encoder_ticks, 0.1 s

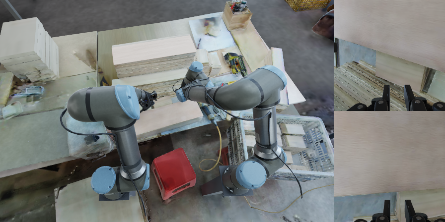R joints -60 -127 -101 -38 104 193, 583 -70 160, -8 26 -96, -30 92 27, 22. L joints -86 -116 -129 -5 64 152, 542 122 189, 31 -42 -85, -36 78 -51, 22. Camera -111 49 1242, 47 -1 -88, -3 -100 0
1371,608,898,1618,3231,4246,22,1073,724,582,1992,2773,3782,22

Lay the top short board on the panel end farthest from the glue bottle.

1385,530,1001,1597,3244,4255,26,1040,661,726,1796,2858,3859,25
